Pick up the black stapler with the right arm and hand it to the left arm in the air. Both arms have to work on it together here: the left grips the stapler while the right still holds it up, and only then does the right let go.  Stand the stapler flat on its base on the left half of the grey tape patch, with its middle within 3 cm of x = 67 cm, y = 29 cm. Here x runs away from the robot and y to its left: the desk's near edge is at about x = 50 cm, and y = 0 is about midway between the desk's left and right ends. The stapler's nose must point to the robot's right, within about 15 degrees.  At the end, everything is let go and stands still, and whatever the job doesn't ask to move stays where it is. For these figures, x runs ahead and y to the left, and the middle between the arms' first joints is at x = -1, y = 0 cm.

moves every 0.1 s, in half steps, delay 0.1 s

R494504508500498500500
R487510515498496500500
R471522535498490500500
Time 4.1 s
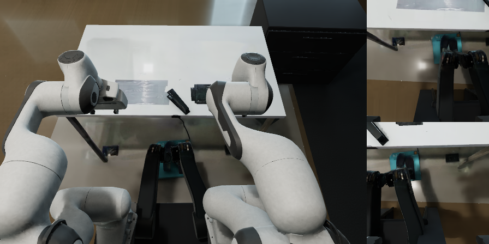C560 R544685366499600496600501501079e547621248 L419683366502600501600498502078e421621246

R453536556496484499500
R432554581492476500500
R418568599488470501500
R404580620485466499500
R397588632484464500500
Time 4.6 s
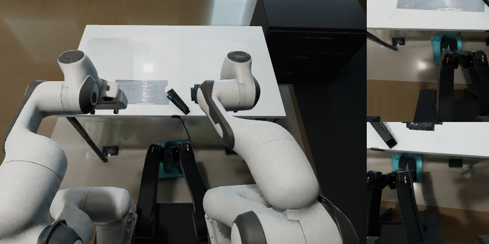C560 R534692377501600496599499514079e546616262 L419683366502600501600498502078e421621246

R389594642484460500500
R386600649484458500500
R385604651483458498500
R385606653483458498500
R389606650485458495500
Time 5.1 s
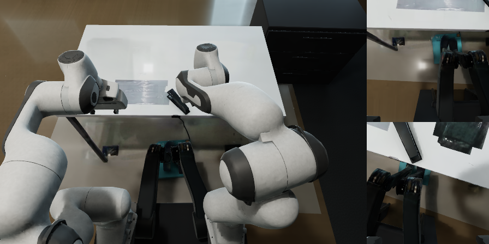C560 R513708400504599489593500537079e541614296 L419683366502600501600498502078e421621246

R392604650488458494500
R400600639490462494500
R407596632490464494500
R421588614490468494500
R432582599490472494500
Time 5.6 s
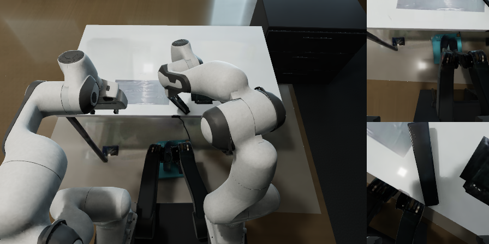C560 R495725422509599486582500557079e533624326 L419683366502600501600498502078e421621246

R449570575492478494500
R464560557495482495500
R477544536495488495500
R488530521497492497500
R497518513497494497500
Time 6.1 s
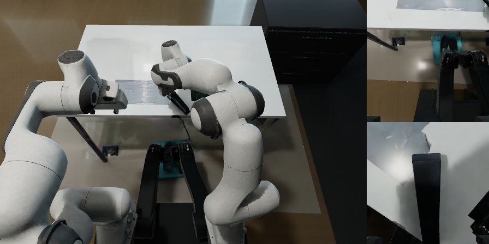C560 R488735432512598484578501563079e528634339 L419683366502600501600498502078e421621246

R500510508497494497500
R499508506497494497500
R501508506497494497500
R501510504497494497500
R501510504497494497500
R501510504497494497500
R501510504497494497500
R501510504497494497500
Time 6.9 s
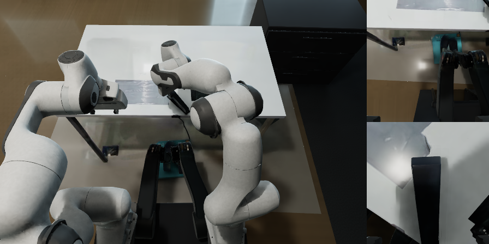C560 R488736432512598484577501564079e528636340 L419683366502600501600498502078e421621246

R499510504
R497508505
R497504503
hold
hold
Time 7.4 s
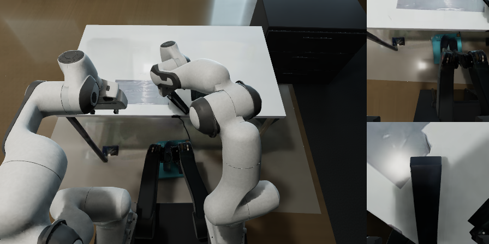C560 R488737433514598483576500565079e527637341 L419683366502600501600498502078e421621246

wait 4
R495508505
R488518511
R477538524
R469558534502498500500
R468572538
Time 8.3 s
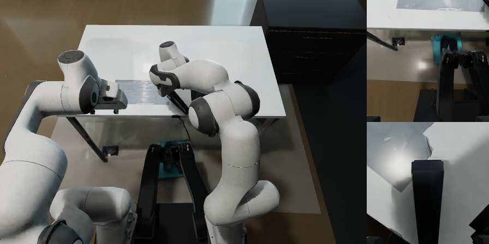C560 R486740434514598483575500566079e526640344 L419683366502600501600498502078e421621246

R470578538
R478568530
R487554523
R494530518
R497512513504504501500
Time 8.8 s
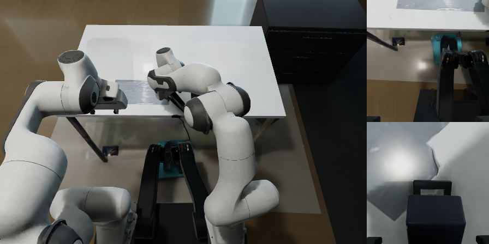C560 R482752438515597482574501568079e523648349 L419683366502600501600498502078e421621246

R498502511504504501460
R498498511504504501460
R500500508504504499460
R499502506504504499460
R501504506504504499467
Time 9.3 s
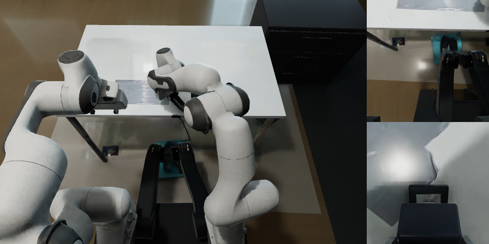C560 R482752438514597483574501568034e523649350 L419683366502600501600498502078e421621246

R501502506504504499467
R501502506504504499467
R501502506
R501502506
R501496506
R499490506
R499472504504510499490
R499456504502516500490
R500438502502530500490 L504504507502504500500
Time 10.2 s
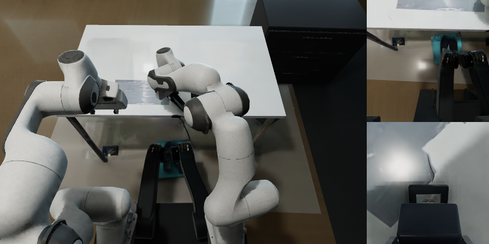C560 R482751439514598484576500566034e523648349 L419683366502600501600498502078e421621246

R502422498500542500490 L508510517504508499500
R501412494498558502490 L521522538508520500500
R500408492498568502490 L531536556510532500500
R500412490498580502490 L547554580512544499500
R500420490498588502490 L557570596514552497500
